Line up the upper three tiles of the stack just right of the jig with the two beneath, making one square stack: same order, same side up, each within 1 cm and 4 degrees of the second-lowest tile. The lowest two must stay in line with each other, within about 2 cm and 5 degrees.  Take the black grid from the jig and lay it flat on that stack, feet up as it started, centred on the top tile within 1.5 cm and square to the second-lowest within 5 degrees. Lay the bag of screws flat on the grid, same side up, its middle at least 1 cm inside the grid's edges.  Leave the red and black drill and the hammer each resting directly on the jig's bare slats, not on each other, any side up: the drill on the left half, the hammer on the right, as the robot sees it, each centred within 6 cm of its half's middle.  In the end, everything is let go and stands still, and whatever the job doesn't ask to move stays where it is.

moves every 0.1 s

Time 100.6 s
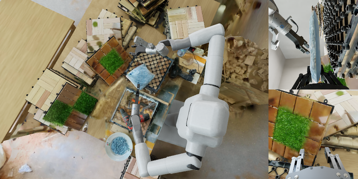C581 R497814374422558523529500596046e624748372 L511821311511498599500600502017e523790173

L511494514505503500490
L505503510504502500490
L505511507503501499490
L503510504504501499490
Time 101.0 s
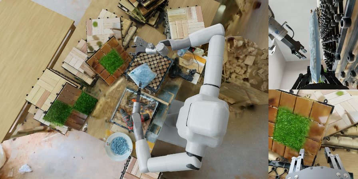C581 R497814374422558523529500596046e624748372 L515827314514497599500600503016e524793178

L500502503503500499490
L499499503
L499498503503500499490e504507504
L499499502
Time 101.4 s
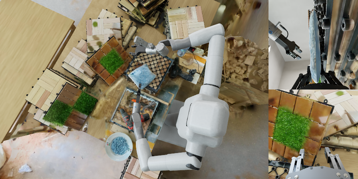C581 R497814374422558523529500596046e624748372 L515833314514497599500600503016e525796180

L499495502
L499497502501500500490
L498498501
L497499500500500500490
